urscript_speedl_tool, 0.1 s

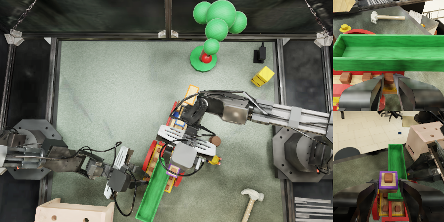R 19 660 -59, -30 60 -74, -93 -2 36, 31. L -68 758 -102, 81 49 -30, -35 0 -94, 11. Camera 861, 0 99 15, 100 0 0

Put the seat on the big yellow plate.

speedl(in_tool([-0.140, 0.030, 0.031, 0.06, -0.15, 0.08]), a=5) # right
rq_move(255) # right
speedl(in_tool([0.000, 0.000, 0.000, 0.00, 0.00, 0.00]), a=5) # left
rq_move(255) # left
